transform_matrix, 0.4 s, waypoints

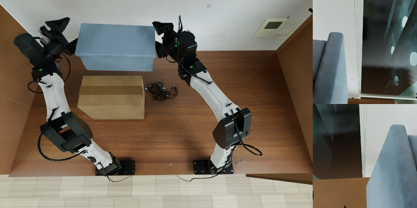R 530 39 392, 79 61 -7, -7 -2 -100, 94. L 530 381 413, 88 -48 -1, 3 3 100, 94. Camera 6 44 902, 37 -1 -93, -1 -100 0
right matrix: 0.610 -0.072 0.789 0.530 -0.792 -0.017 0.611 0.039 -0.030 -0.997 -0.068 0.392; gripper: 0.094
left matrix: 0.479 0.028 0.877 0.530 0.877 0.031 -0.480 0.381 -0.041 0.999 -0.010 0.413; gripper: 0.094

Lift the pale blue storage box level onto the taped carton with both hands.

right matrix: 0.640 -0.048 0.767 0.450 -0.768 0.001 0.640 0.053 -0.032 -0.999 -0.036 0.413
left matrix: 0.540 0.055 0.840 0.450 0.838 0.058 -0.543 0.375 -0.078 0.997 -0.015 0.412
